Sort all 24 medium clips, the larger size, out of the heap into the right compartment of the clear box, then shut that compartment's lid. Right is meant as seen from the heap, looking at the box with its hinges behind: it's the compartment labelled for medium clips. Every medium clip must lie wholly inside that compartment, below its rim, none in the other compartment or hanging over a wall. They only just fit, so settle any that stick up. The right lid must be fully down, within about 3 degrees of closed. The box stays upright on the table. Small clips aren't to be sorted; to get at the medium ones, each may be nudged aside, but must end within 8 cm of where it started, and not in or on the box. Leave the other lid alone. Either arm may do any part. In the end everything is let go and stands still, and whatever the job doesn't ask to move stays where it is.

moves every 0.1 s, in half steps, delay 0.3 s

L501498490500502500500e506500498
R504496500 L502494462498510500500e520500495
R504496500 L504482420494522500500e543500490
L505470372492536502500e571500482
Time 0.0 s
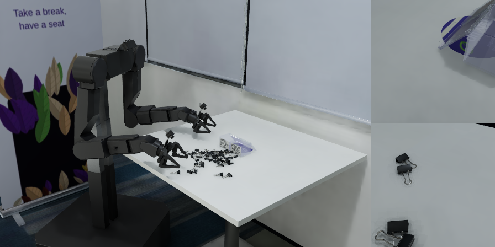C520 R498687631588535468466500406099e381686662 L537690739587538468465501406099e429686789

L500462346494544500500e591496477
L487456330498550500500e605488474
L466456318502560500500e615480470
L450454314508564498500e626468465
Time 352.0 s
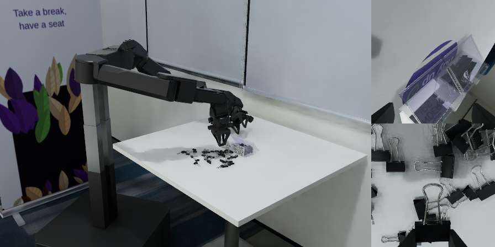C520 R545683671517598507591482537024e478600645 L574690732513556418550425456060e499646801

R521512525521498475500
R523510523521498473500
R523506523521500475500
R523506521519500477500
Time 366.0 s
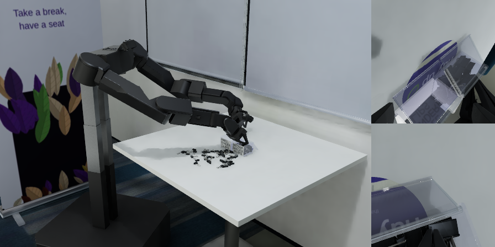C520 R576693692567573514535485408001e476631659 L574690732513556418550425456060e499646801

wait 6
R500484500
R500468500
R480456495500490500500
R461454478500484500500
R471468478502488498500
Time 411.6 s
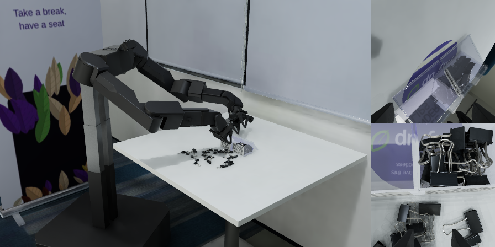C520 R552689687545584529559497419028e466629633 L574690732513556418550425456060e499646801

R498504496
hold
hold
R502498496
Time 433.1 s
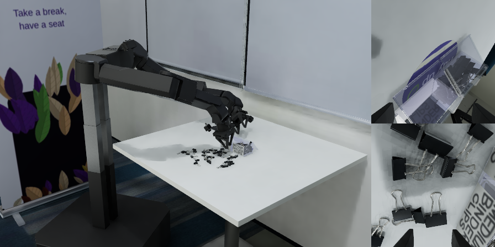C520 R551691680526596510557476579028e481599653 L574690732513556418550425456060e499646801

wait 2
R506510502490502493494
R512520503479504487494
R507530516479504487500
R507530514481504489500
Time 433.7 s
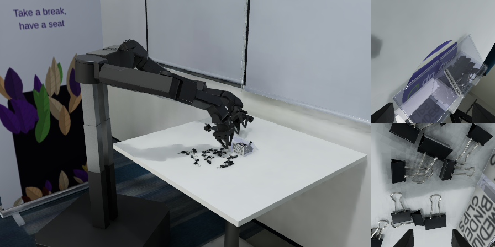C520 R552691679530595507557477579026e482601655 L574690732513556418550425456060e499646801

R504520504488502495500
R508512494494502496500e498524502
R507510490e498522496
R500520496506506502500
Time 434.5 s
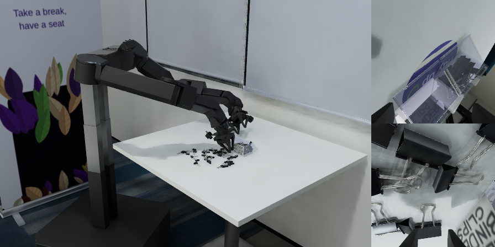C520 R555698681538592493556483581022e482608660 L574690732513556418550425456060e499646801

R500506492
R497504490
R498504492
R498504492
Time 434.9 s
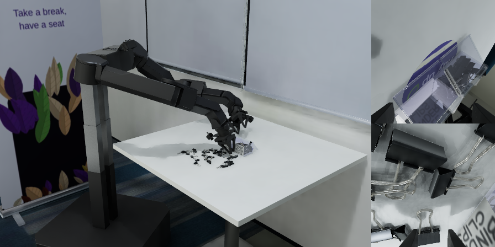C520 R556699682538592494557482580022e482609661 L574690732513556418550425456060e499646801

R498504492
R498502494
R498502494
hold
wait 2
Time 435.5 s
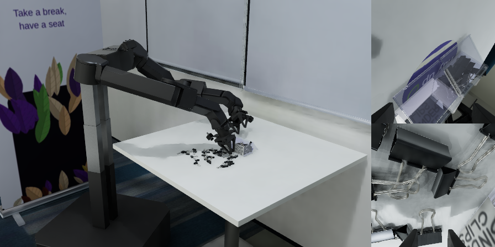C520 R556699681538592493557482580022e482609662 L574690732513556418550425456060e499646801

R496504498
R496506494500498502500
R494506494
R498502492
R500500494
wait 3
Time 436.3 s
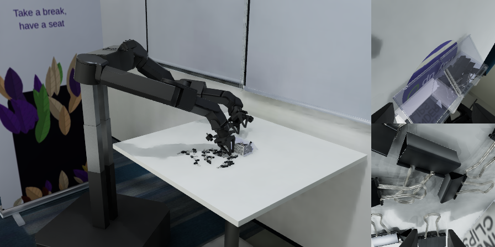C520 R555700681537593494557483580022e482610661 L574690732513556418550425456060e499646801

R502504498
R504508498
R504512498
R506512496
R506506502
R504508504
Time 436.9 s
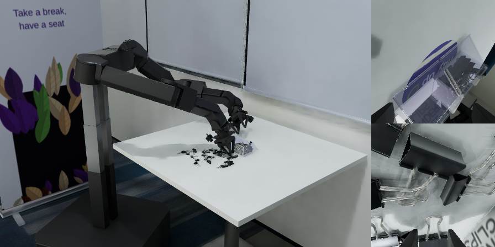C520 R555701680537593494556483581022e482610661 L574690732513556418550425456060e499646801

R502508506e498516504
R500508506e498516502
R495508510504504502484
R494508508504502502484
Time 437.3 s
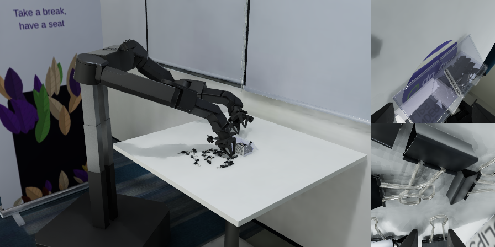C520 R557702679538592493556484581022e482611662 L574690732513556418550425456060e499646801

R495506510504502502491
R495506512504502502491
R496506508502500502491
R496506504
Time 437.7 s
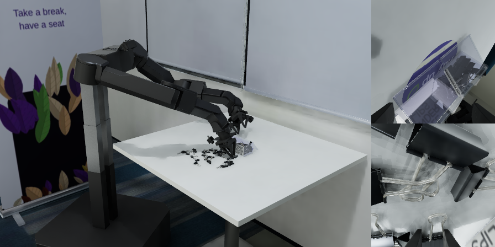C520 R557702678538592492556484581016e482612662 L574690732513556418550425456060e499646801

R496506504
R496506504
R496506504
R496506504
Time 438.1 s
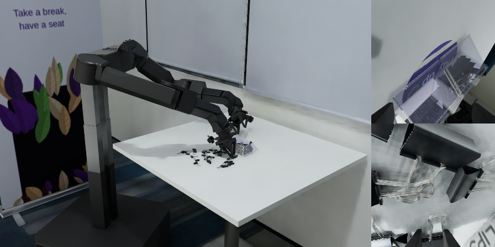C520 R557702679538592492557483581016e482612662 L574690732513556418550425456060e499646801

R492496506
R488486507
R482454507
R482422501
R498398494
R518380497500496492490
R518416499500498492490
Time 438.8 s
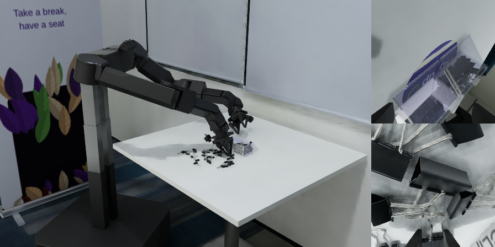C520 R552701681534594492558485580016e482610659 L574690732513556418550425456060e499646801

R512458501500498494490
R506484494
R506490492
R505490490
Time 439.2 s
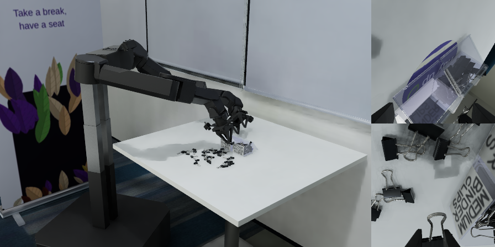C520 R553686681537593493557483581016e481601653 L574690732513556418550425456060e499646801

R505488490
R506488492
R506490496
R504494498
R504496500
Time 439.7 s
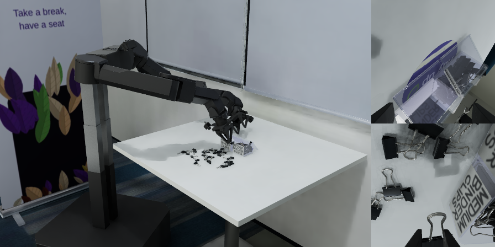C520 R552685680537593493557483581016e481600653 L574690732513556418550425456060e499646801

R504496500
R502496500
R502496500
R502496500
R502496500
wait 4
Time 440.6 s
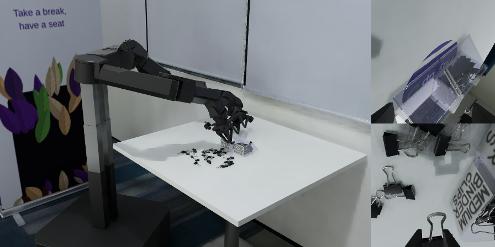C520 R553685680537593493557483581016e481600652 L574690732513556418550425456060e499646801

R502498502508514498490
R506496506516528495490
R507500510524534497490
R502512502524536501490
R500516496524536501490
R504508498522538499490
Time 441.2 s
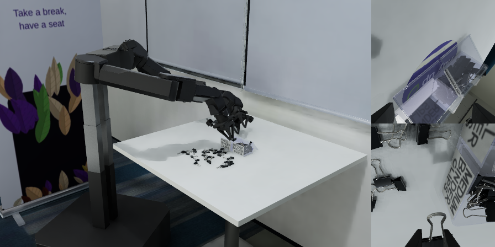C520 R555681682540591494565476572016e480601651 L574690732513556418550425456060e499646801

R504508498522538501490
R504510502526536501490
R502510502524536503490
R500512502524536503490
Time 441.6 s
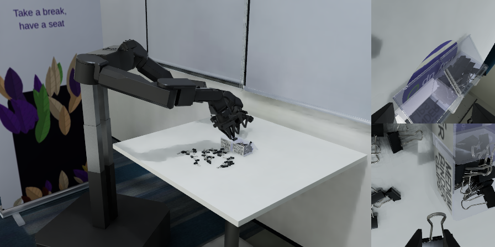C520 R556681682542591497579465550016e479608648 L574690732513556418550425456060e499646801

R504510502524536501490
R500512506526534503490
R500512502524534503490
R502512502524534503490
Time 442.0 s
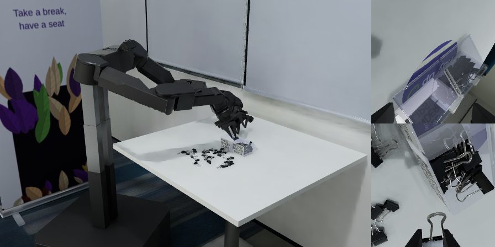C520 R558679684543590502589458519016e477616646 L574690732513556418550425456060e499646801

R500512504524534505490e490528497
R500514504524534505490e490528497
R502512498520534505490
R498514502524534505490
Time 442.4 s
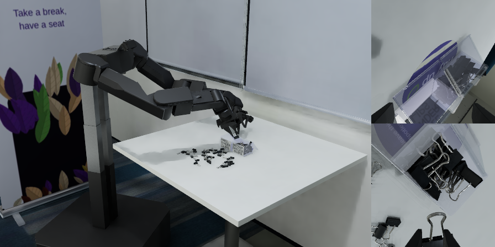C520 R559678685544590506590457494016e475622645 L574690732513556418550425456060e499646801

R500516504524532505490
R499514510526532505490
R503508512524532505490
R501508518526530505490
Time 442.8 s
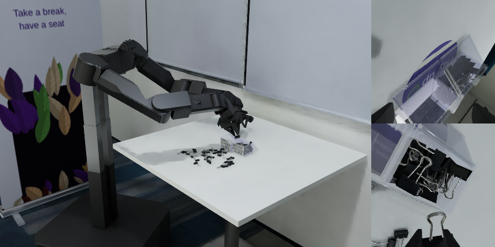C520 R561678685545589509585460465016e473627645 L574690732513556418550425456060e499646801

R501508526526530505490
R501510526526528505490
R501514524520518505490e499512512
R501518520512512505490e503502510
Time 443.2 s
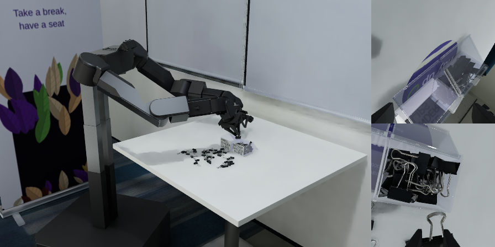C520 R563677684546588511573470439016e471632645 L574690732513556418550425456060e499646801

R502524508504510504490
R503524510508510504490
R501520512506506504490
R499514512504502504490
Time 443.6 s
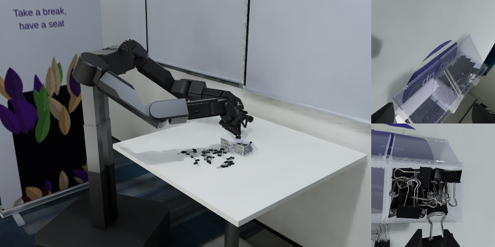C520 R564679687547587516563479425016e471635647 L574690732513556418550425456060e499646801

R496512508
R496510506
R496510506
R496508506
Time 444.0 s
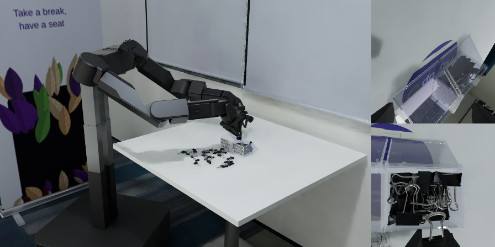C520 R565680688547587516562481424016e471635649 L574690732513556418550425456060e499646801

R496508506
R498506504
R496508502
R498506500
R498504500
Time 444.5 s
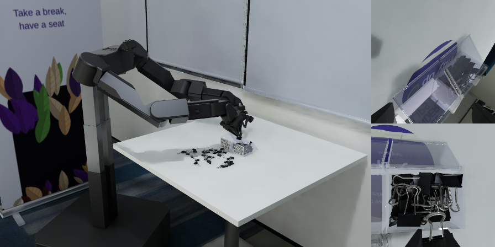C520 R565680688546587516562482424016e471635649 L574690732513556418550425456060e499646801

hold
hold
hold
R514502505500502502490
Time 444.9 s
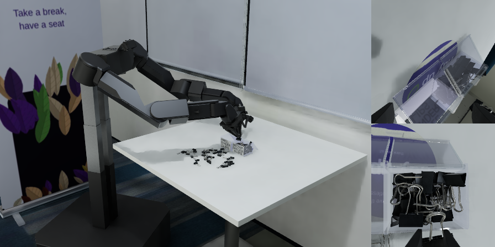C520 R565681688546587517562482423016e471635650 L574690732513556418550425456060e499646801

R530504508498502504490
R524502507
R518484495
R505494490
R501500486
R501498486
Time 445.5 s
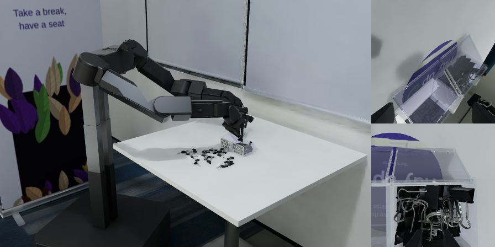C520 R568682692544588518561485422016e474631654 L574690732513556418550425456060e499646801

R501498488
R501508488
R501516490
R500524492
